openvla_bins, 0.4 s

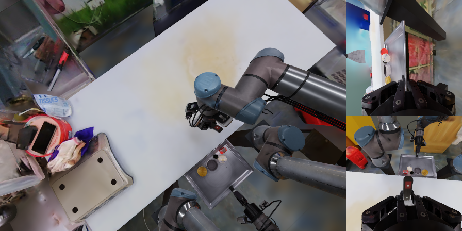R 176 40 686, 26 42 87, -72 68 -11, 26. L 340 427 866, -51 -52 69, 37 59 72, 7. Camera 904, 0 -16 -99

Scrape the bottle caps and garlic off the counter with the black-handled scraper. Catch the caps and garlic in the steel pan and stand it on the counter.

125 125 129 128 127 130 1 128 128 128 128 128 128 0
